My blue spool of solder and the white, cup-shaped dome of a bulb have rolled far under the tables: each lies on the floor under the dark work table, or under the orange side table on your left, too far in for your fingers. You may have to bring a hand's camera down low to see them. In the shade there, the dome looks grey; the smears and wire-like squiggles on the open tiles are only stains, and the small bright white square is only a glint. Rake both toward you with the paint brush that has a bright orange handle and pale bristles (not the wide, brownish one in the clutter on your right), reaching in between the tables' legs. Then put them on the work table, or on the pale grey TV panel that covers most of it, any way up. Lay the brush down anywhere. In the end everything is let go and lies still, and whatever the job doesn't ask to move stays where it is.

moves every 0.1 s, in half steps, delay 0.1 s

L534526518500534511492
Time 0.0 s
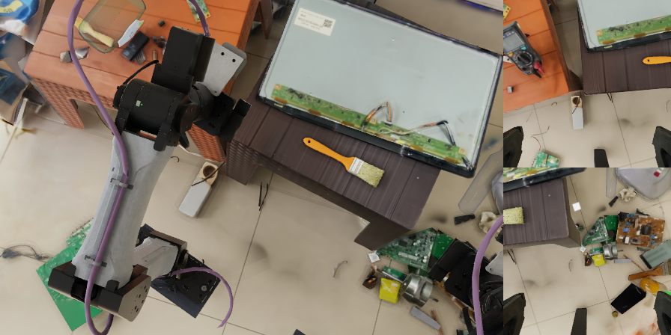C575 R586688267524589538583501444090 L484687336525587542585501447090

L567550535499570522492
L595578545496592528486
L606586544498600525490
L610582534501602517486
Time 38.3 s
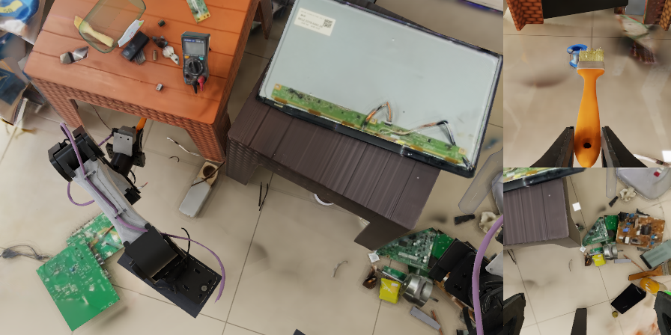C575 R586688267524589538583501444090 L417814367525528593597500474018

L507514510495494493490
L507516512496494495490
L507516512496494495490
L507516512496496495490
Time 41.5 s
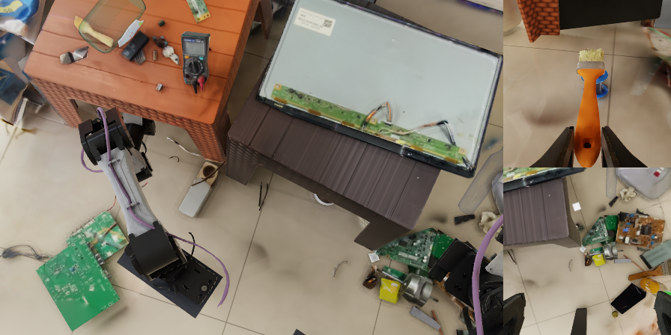C575 R586688267524589538583501444090 L419816390512525596599501488018

L516526502498496496490
L514526503498496496490
L515528500498496496490
L513528495496496495490
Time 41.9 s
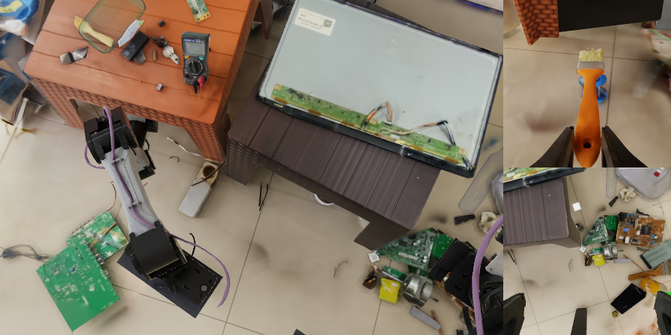C575 R586688267524589538583501444090 L420816392511524596599501488018

L511530489496496495490
L507528486496496495490
L507528486496496495490
L507526486496498495490
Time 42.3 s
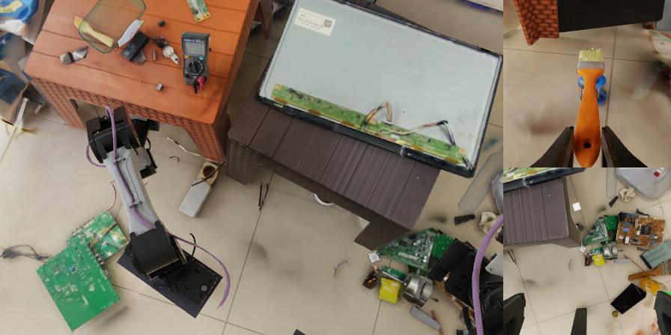C575 R586688267524589538583501444090 L421816394510524597599501489018

L507526486
L508522488
L506514493
hold
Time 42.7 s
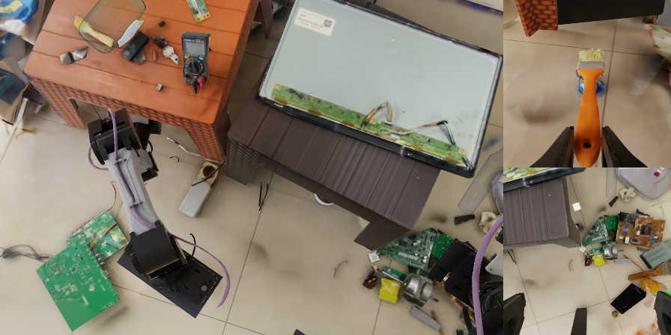C575 R586688267524589538583501444090 L422820392510526596599499490018

L499494503
L499494503
L498496501
L498496501
L498496501
L498496501
L498496501
L498496501
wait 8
L502506514498494501490
L505516528496488502490
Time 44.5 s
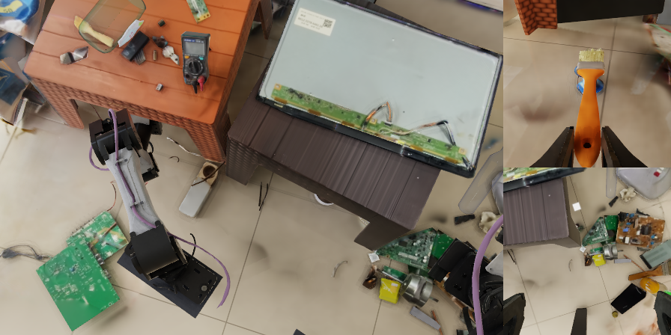C575 R586688267524589538583501444090 L422820392510525596600499490018

L507520527492490501490
L511528515487494501490
L506534482482496499490
L497530467482498499490
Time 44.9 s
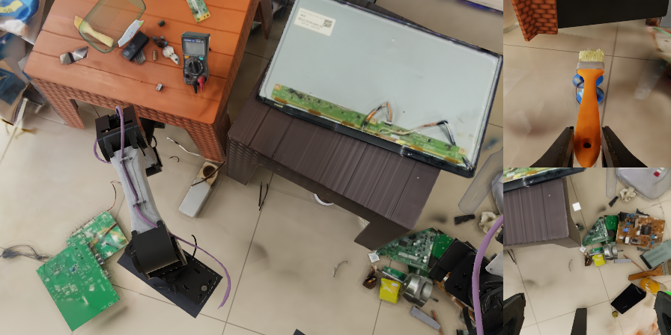C575 R586688267524589538583501444090 L424819396508525597600501492018

L492520449480500500490
L486504445481500501490
L482498438477500501490
L484498437475500502490
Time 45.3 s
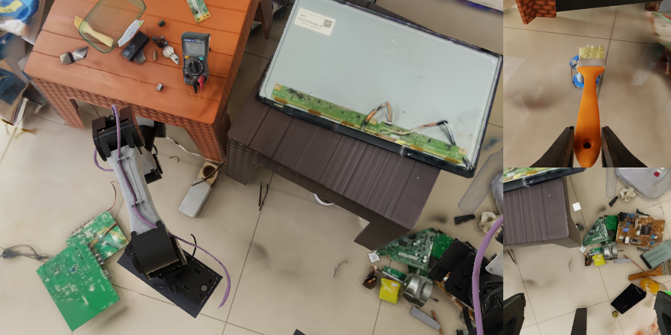C575 R586688267524589538583501444090 L424821388507533594600500492018

L488490446480502500490
L490486456486502497490
L493488490497502497490
L493490520506504498490
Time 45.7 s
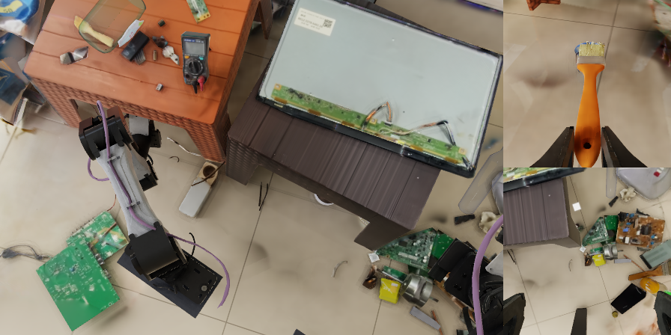C575 R586688267524589538583501444090 L422818380507539592600499493018

L497504545510504498490
L501520554510502498490
L511548537
L526570515491500493490
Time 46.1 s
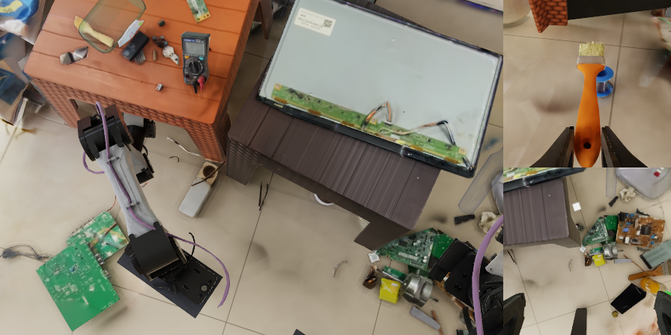C575 R586688267524589538583501444090 L418815388506530595600503493018

L524568496482498493490
L514556487481498495490
L503538471478498499490
L498528453476498499490
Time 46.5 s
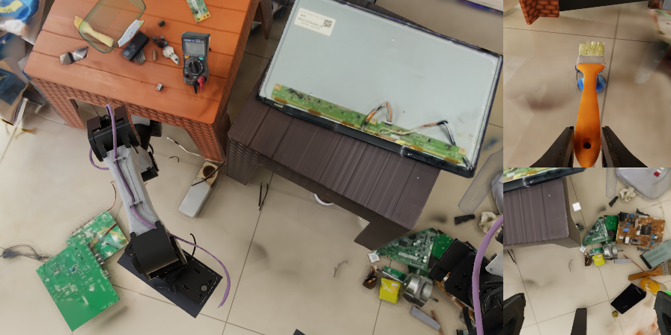C575 R586688267524589538583501444090 L422821389507533594600501492018

L496516439470500500490
L489504439466500501490
L483500435460502504490
L485500428458504503490
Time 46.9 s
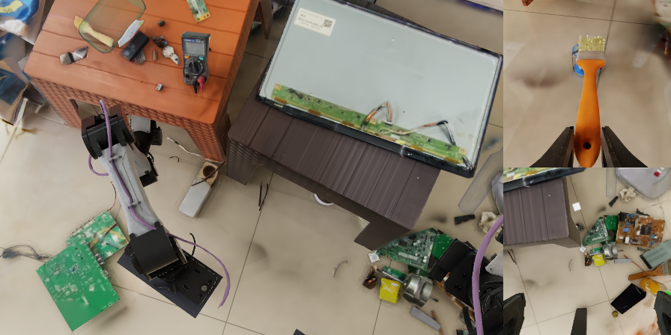C575 R586688267524589538583501444090 L422820381507543590600501491018

L488504416456506503490
L490508404457508501490
L496516415463508500490
L497520410465510500490
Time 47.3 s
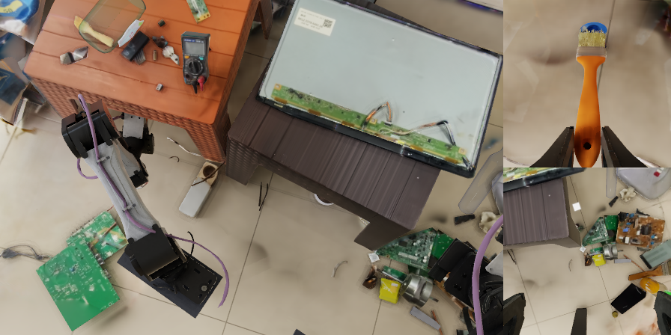C575 R586688267524589538583501444090 L419816371506556582599503490018

L498514408469510498490
L494502420476510499490
L490490424480510500490
L491488423482510499490
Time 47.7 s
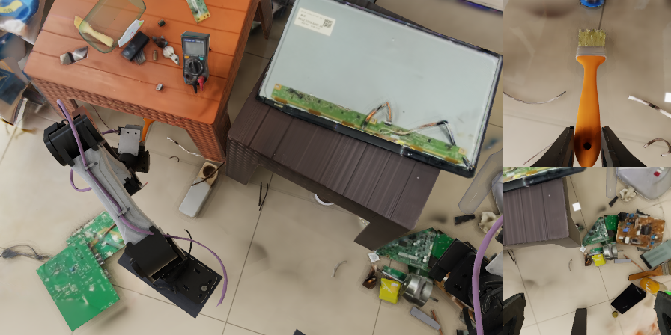C575 R586688267524589538583501444090 L417818357507568573599502489018

L495488426484510498490
L498492418483508496490
L501494415482506494490
L504492429484506494490
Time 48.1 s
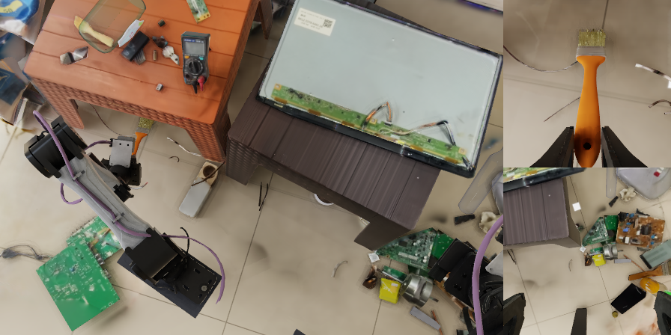C575 R586688267524589538583501444090 L413816347505573569599504489018

L507492440486504493490
L508492451489504494490
L510492452491504493490
L509494450490502491490
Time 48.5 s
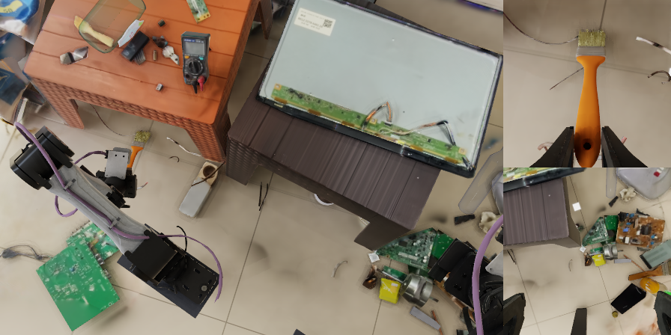C575 R586688267524589538583501444090 L410815336504577563599504490018

L511496465492502492490
L515494479496504491490
L519492488498504490490
L517472493506504489490
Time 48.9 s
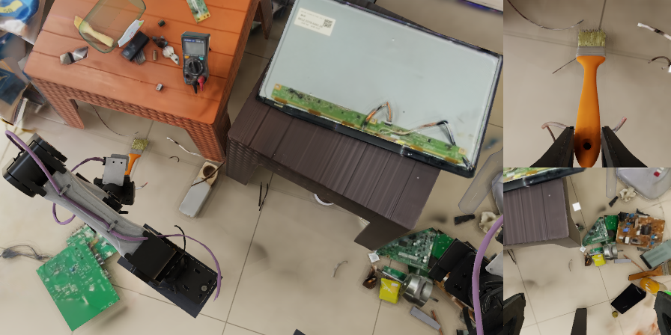C575 R586688267524589538583501444090 L410814332503579562600504491018

L514450498514504487490
L513456501512504488490
L514472503509504490490
L520490502504504490490
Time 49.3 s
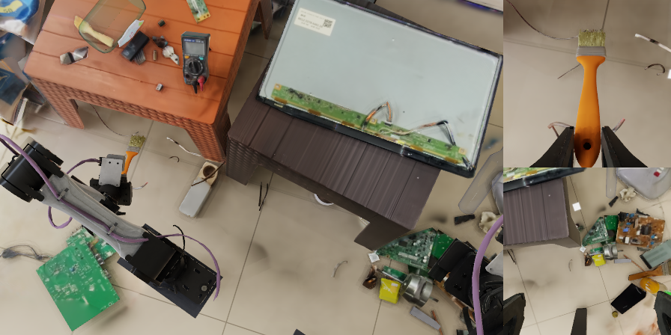C575 R586688267524589538583501444090 L409809331503576565600504491018

L521496498502504488490
L521496498502504488490
L521496498502504490490
L518498497501504491490
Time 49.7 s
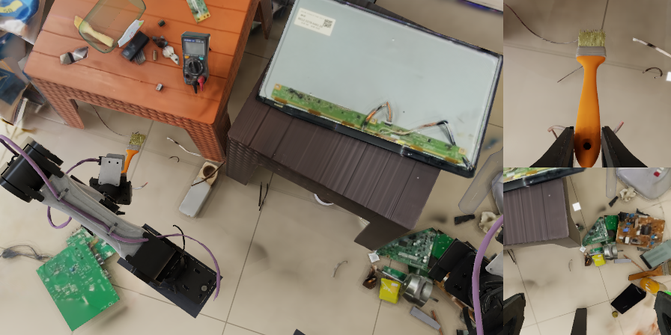C575 R586688267524589538583501444090 L410808332504575566600503490018

L514498496500502494490
L507498497
hold
hold
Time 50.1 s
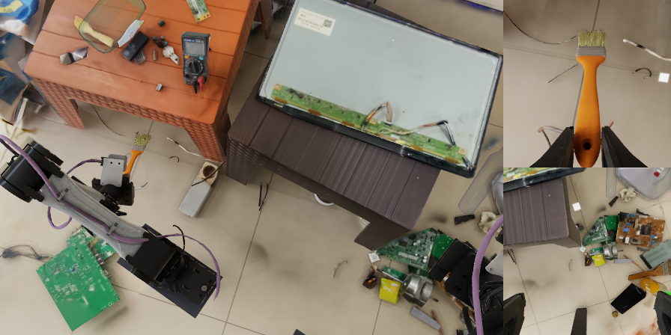C575 R586688267524589538583501444090 L412808331508575566599499489018

hold
hold
hold
L509444520519510494507
L522388541540520487500
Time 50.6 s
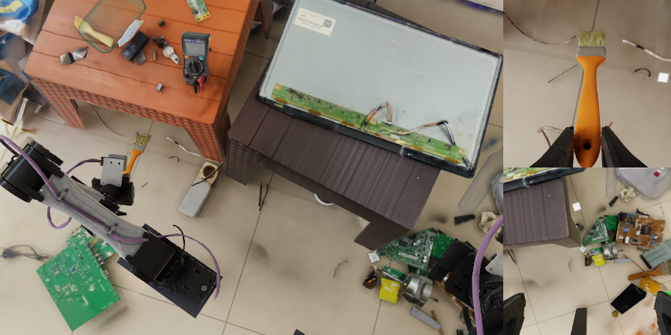C575 R586688267524589538583501444090 L412807332508574567599499489018

L523352549547524487500
L522348547547524489500
L524380531530516489500
L526410520514508487500
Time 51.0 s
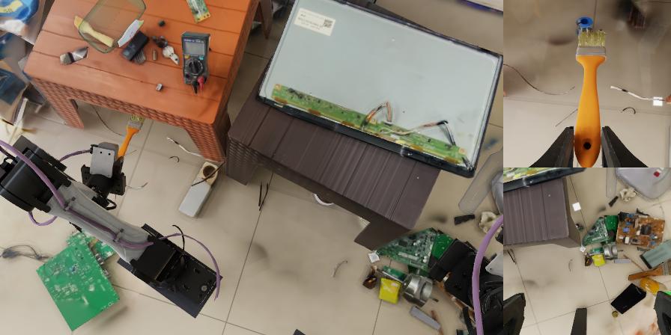C575 R586688267524589538583501444090 L413785339517558580598501479019

L521436515504504490500
L518448516498502490500
L517456519499502492500
L519460518499502492500
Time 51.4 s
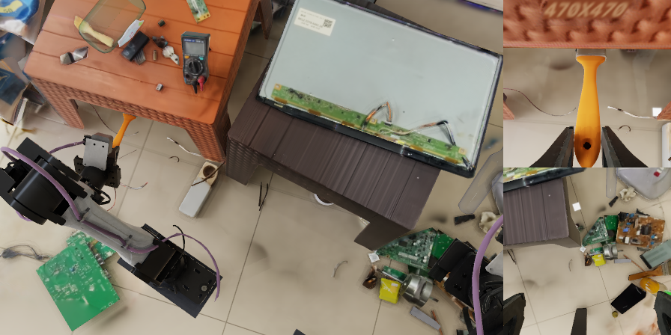C575 R586688267524589538583501444090 L414772341519553583597502477019

L514476512497500493500
L509490507498500494500
L508500503498500494500
L506504504
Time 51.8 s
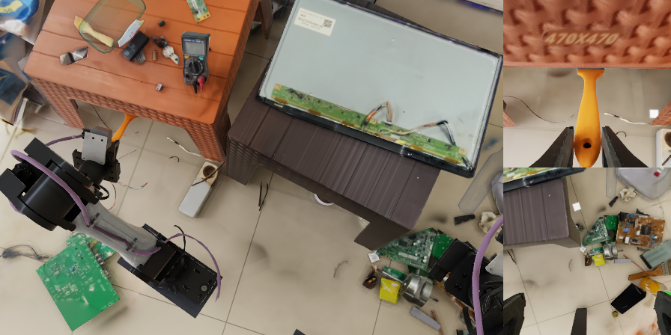C575 R586688267524589538583501444090 L415767343520553583597501476019

L506504504
L504504505
L503504503
L501504502
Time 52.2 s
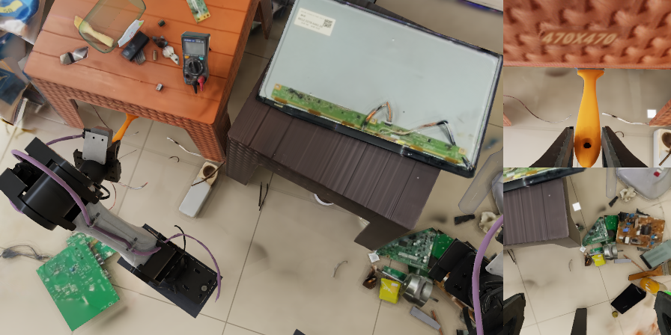C575 R586688267524589538583501444090 L415768343521553582597500476019

hold
hold
L500496504497498499500
L501490508
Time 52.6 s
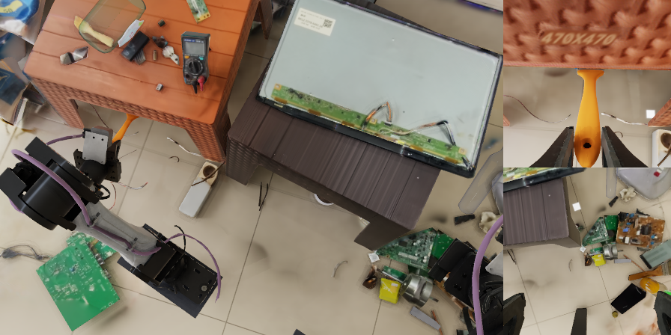C575 R586688267524589538583501444090 L416768343521553582597499476019

L501482513
L495474515500498504500
L490474513502498506500
L489480511502500506500
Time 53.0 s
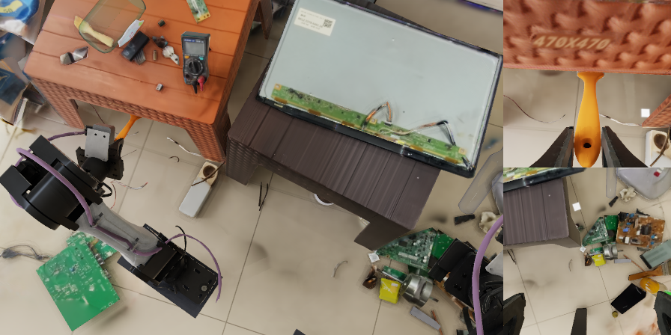C575 R586688267524589538583501444090 L417767344522554581597496476019

L488484507504500505500
L488486507505500507500
L486502497505500507500
L481518491506500508500
